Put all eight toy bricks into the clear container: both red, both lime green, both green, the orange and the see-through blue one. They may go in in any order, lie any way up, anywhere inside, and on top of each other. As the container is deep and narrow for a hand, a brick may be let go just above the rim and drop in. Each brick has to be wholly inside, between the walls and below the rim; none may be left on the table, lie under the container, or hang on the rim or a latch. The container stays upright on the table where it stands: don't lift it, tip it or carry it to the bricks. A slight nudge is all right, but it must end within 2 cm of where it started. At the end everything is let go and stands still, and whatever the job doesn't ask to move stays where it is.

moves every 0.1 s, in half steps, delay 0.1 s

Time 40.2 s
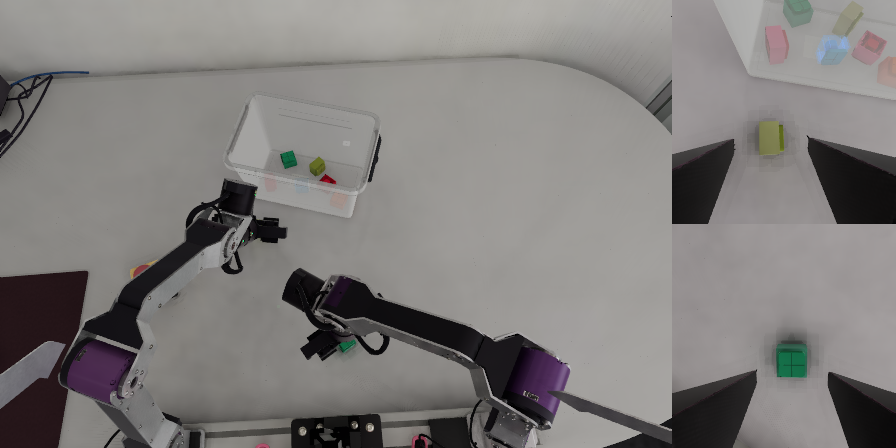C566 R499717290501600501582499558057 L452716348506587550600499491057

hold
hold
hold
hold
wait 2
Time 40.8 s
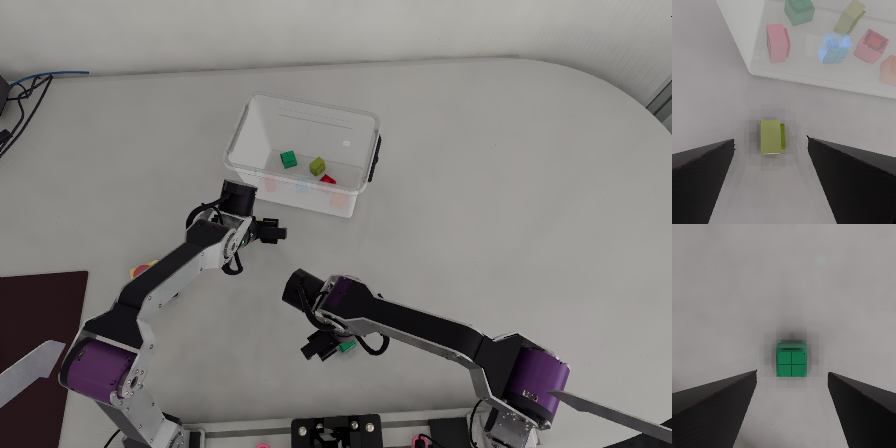C566 R499717290501600501582499558057 L451717348505587550600499491057

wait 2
R497522500500500500495 L502516506500498500487
R497546500500500500495 L506532511500498500487
R502554499499500498495 L505552514498498501491
R504550499 L505562514
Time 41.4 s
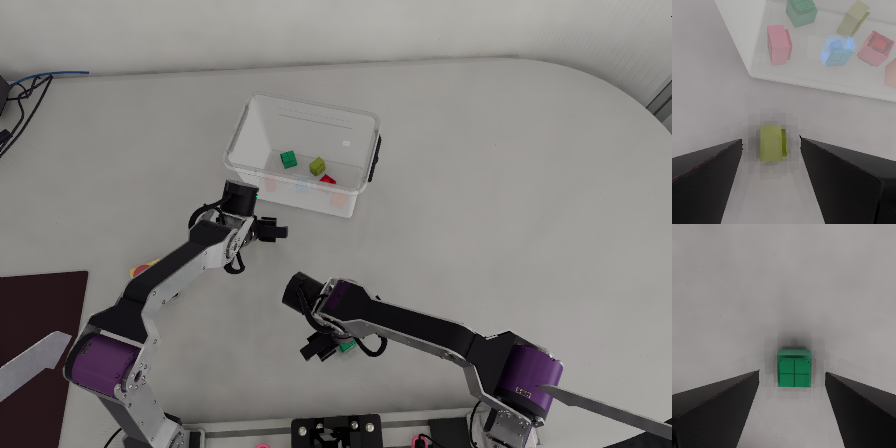C566 R498723290500600501582499558052 L451720351505586551600499492044

R503536500 L503552508
R503526500 L502536503
R503512500500500500460 L501518502497500500465
R500506500500500500460 L502506503499500498465
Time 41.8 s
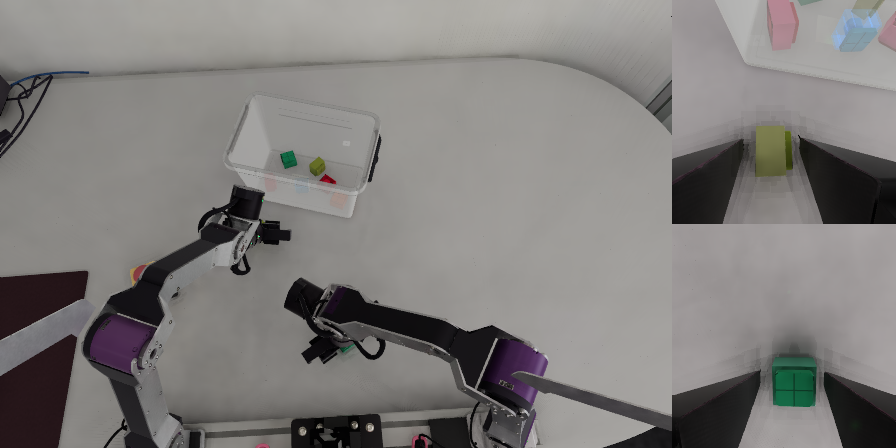C566 R498729289501600501582499558037 L452728352504587550600500492029

R501498502500500500471 L503498500500500500479
R500492503500500500478 L502494499500500500486
R500476503500500500478 L500478493499500498486
R498460501501500502478 L500460487500500500486
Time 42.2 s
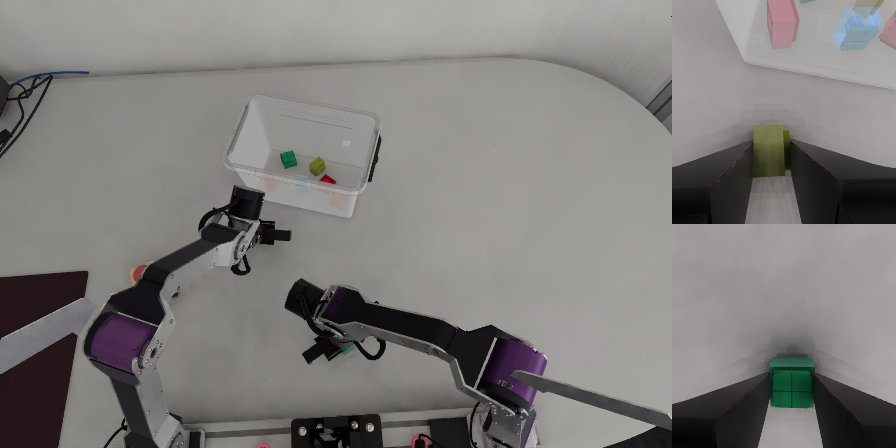C566 R499729289502600501582498558031 L452728351504587550600500492022

R497432502 L501430482
R495410504 L502410476
R492434506 L505432486
R490468507 L504464499
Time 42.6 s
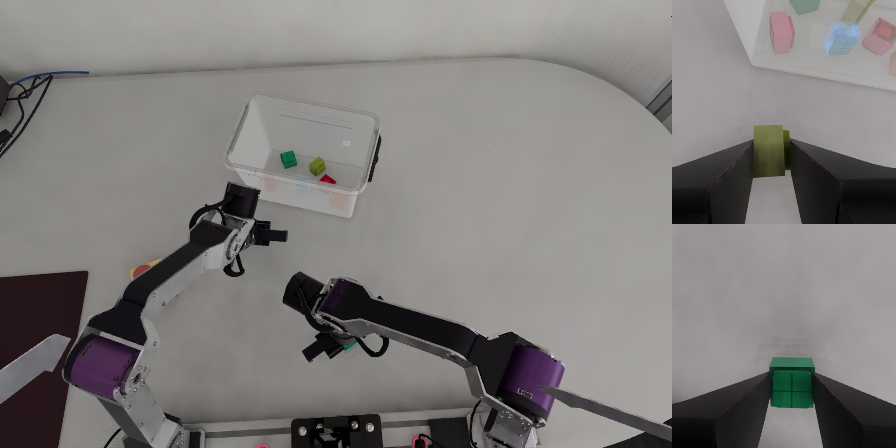C566 R499716289501600501582499558031 L451715347504587550600500492022

R497490502 L504490502
hold
hold
hold
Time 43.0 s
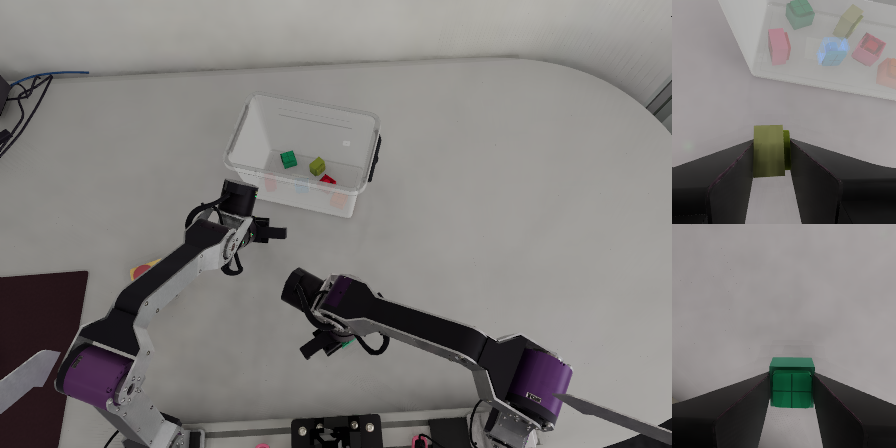C566 R499715290500600501582499558031 L451714347504586550600500492022

hold
hold
hold
hold
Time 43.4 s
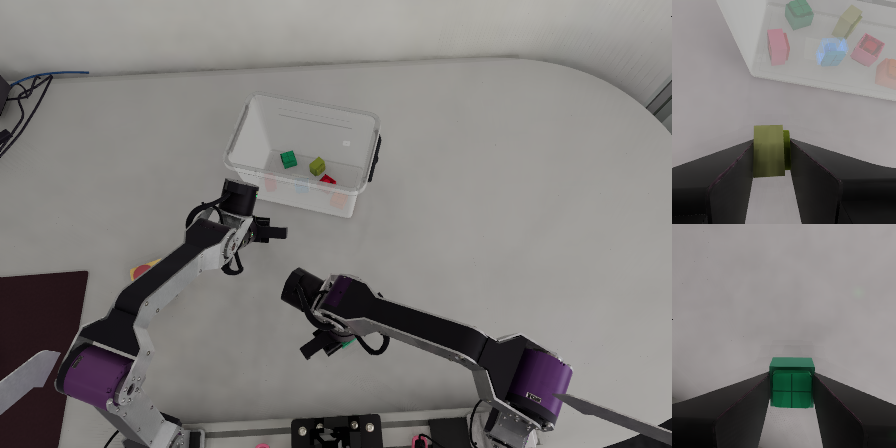C566 R499715290501600501582499558031 L452714347504586550600500492022

hold
R499476518502498503490 L502482499500502497490
R498452534505498506490 L500462497502504496490
R495436554510498510490 L501446502505506496490
R495430561511496512490 L502440506506508495490
R495432564512496513490 L502440509506508495490
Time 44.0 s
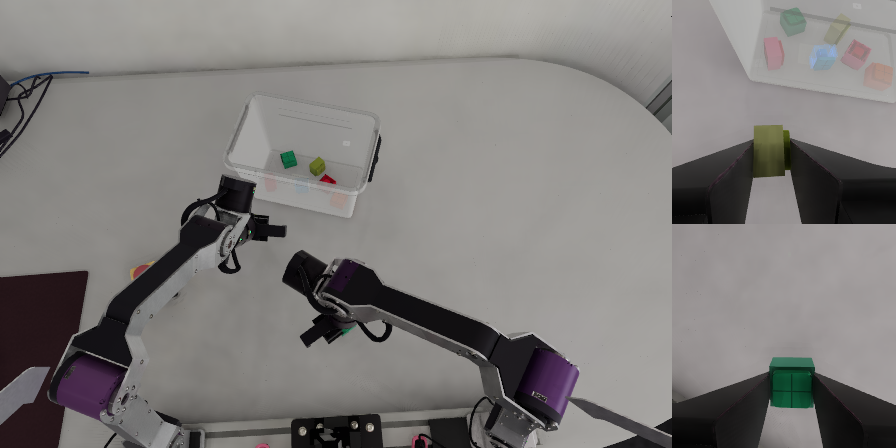C566 R498705297496600504580500560031 L452707346507586550599498489022

R496434568514498512490 L500442510506506495490
R495438571513498510490 L501442512506506495490
R496440572511498512490 L500444513505508496490
R496444575511498512490 L499444516504508495490
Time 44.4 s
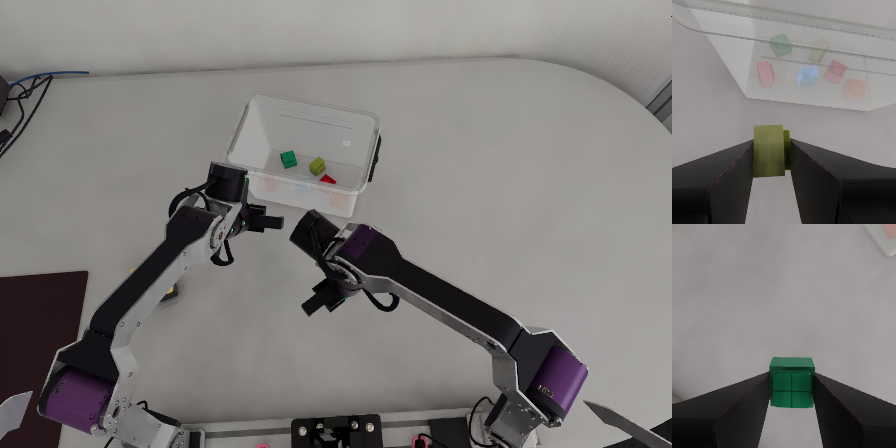C566 R497693310488598513578501563031 L453697348511585552599497484022

R497450574511498512490 L500444517505506494490
R496456572511496512490 L501444522506506495490
R498460571510496510490 L504446522505508496490
R496466572510498510490 L505450526505508496490
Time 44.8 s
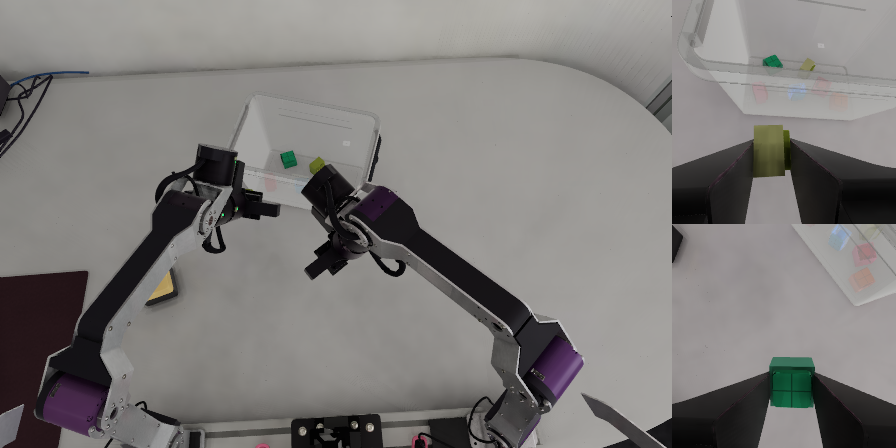C566 R497683323480596519575502566031 L454687351516583554598495479022

R496468572510498510490 L504454529505508496490
R496472575510496510490 L504460532505506496490
R497474577510496510490 L505462536504506495490
R498480578510496510490 L507468542504508495490
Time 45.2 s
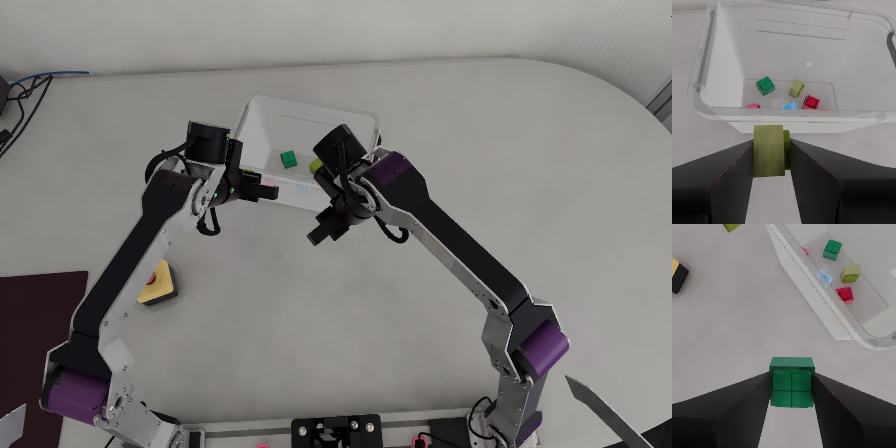C566 R496677337473593525573503568031 L456678356521581555596493474022

R498484578510496510490 L507474547505508496490
R497490580510498510490 L508484548503506498490
R498496581510498510490 L510490550502506496490
R496504582510496510490 L509498553504508495490
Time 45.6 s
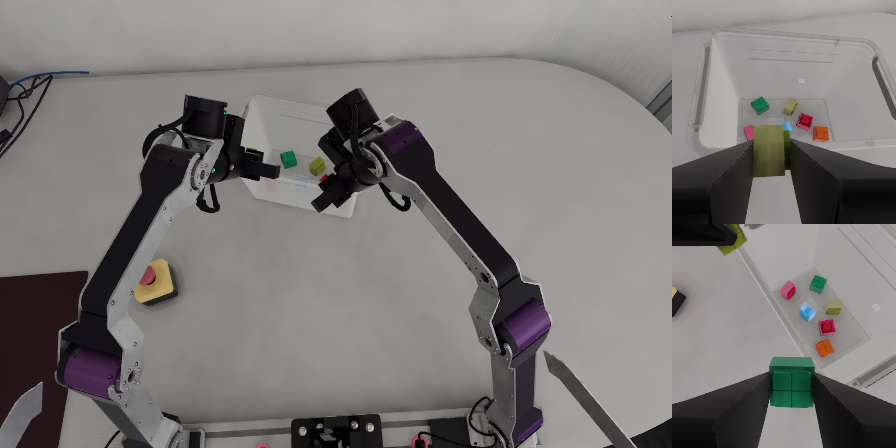C566 R495674349467590529571503570031 L458674363524579556595492470022

R498508578510496510490 L506506552503508498490
R499508553508498507490 L502508536
R500512544506500505490 L505514534500504497490
R497514542506498505490 L506518535
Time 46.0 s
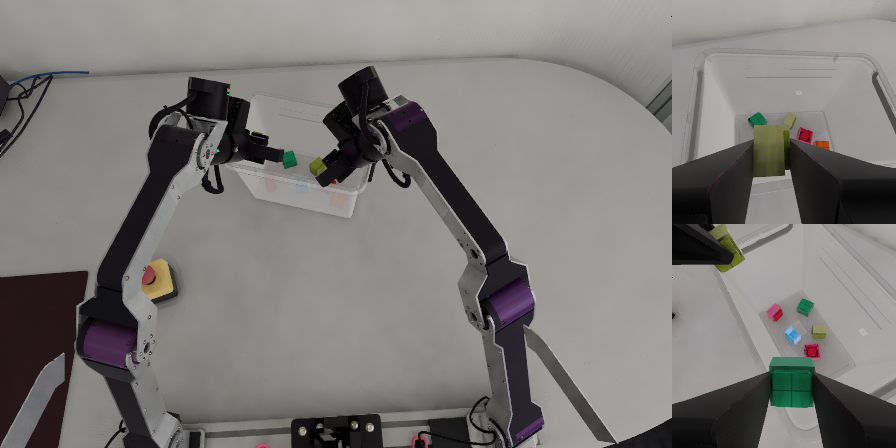C566 R495675362461586534569503572031 L460674372528578556593491466022

R497514542506498505490 L504518539502504499490
R499516536 L502518533
R500510527502498503490 L502514526502502499490
R498508521502498503528 L500510520502502499537
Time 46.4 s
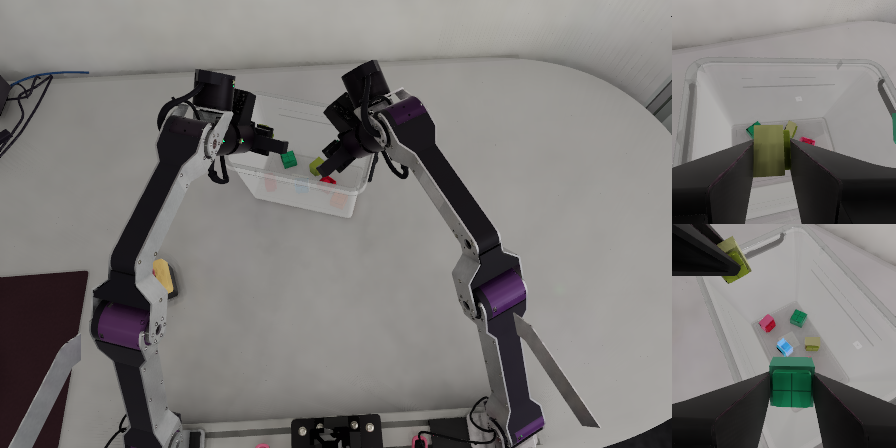C566 R494677368458584535568503573031 L462677377530577556593490464022

R501510519504498502528 L500510517502502499537
R500510517504498502521 L499510518503502498527
R502510516 L497510517502502499507
R502514516 L497510517500502497500
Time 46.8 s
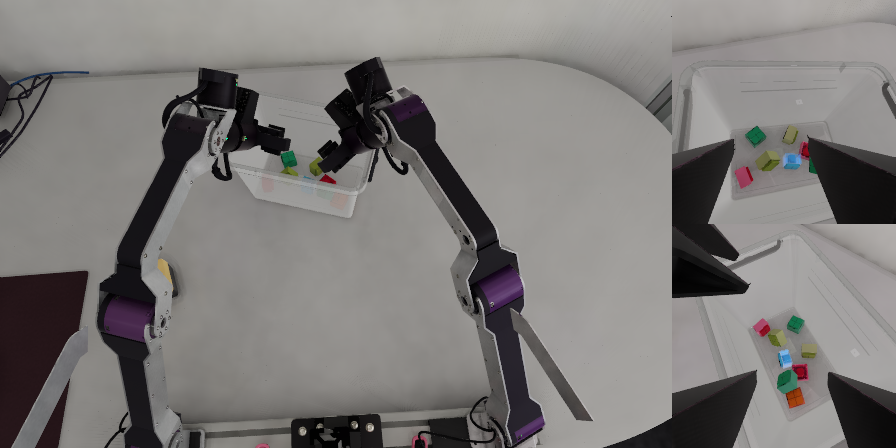C566 R494678370457582537568503574057 L462678380530577557593490464057

R501512514501500502500 L498508514
R500506510 L496506508
R501504504 L495504504
L495500504
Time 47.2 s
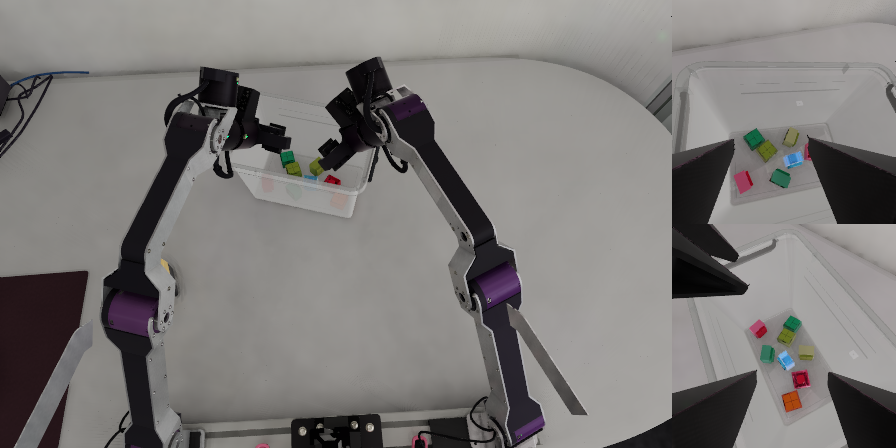C566 R494679372456582537568503573057 L463680381531576556592489463057

L495500504
L495500504
L497500502
hold
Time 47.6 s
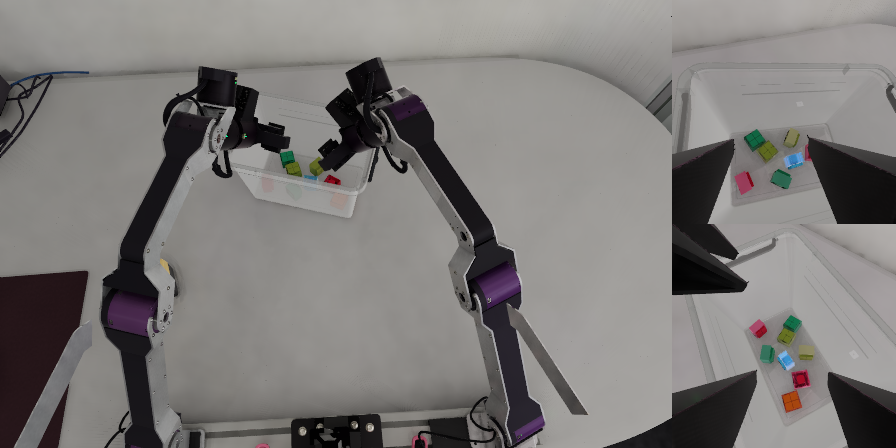C566 R494680372456582537568503573057 L462679382532576557592489463057

hold
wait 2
R512474479 L495474486
R525446459 L491448472
R534422445 L490424463
